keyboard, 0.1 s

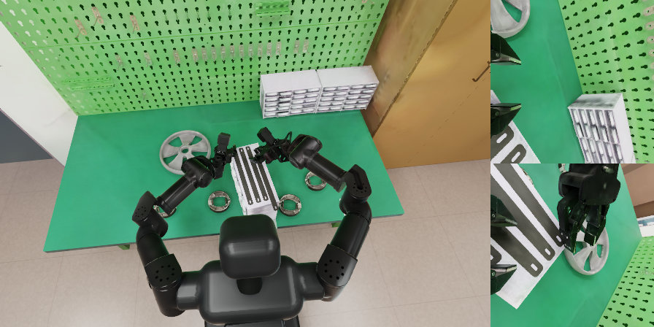R 21 1131 731, -67 67 31, 47 6 88, 47. L -103 1130 787, 17 50 85, 97 8 -24, 45. Camera 1371, -2 85 52, 100 2 0

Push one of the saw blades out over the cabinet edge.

R> d1 s3 x1
